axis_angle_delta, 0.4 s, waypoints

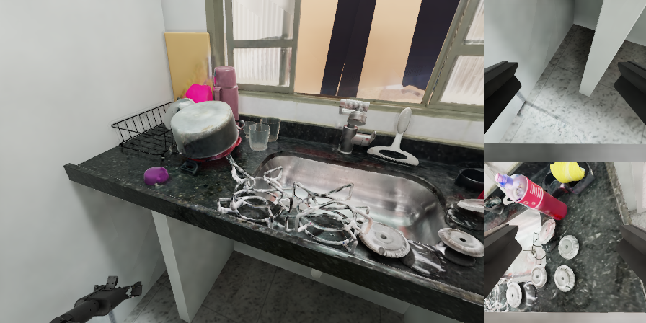R 378 -761 251, 69 8 -72, -49 -68 -54, 78. L 601 415 -353, 74 2 -67, 1 -100 -1, 78. Base. Head 0 30. Camera 109 2 437, 87 0 -50, 0 -100 0

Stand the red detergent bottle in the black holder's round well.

base: 1.6 1.0 1.5
